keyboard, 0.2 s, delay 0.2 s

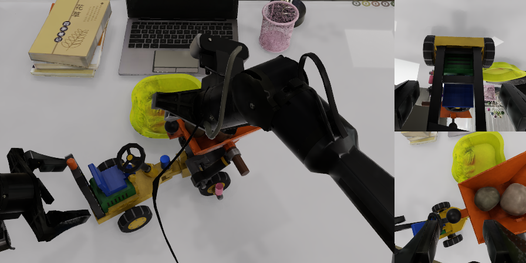R -10 494 364, -40 81 43, 91 40 10, 47. L -210 598 291, 63 68 38, -50 -1 86, 89. Camera 726, 0 83 56, 100 0 0

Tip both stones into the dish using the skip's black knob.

R> a1 f3 s2 i4 q5 l2 x1
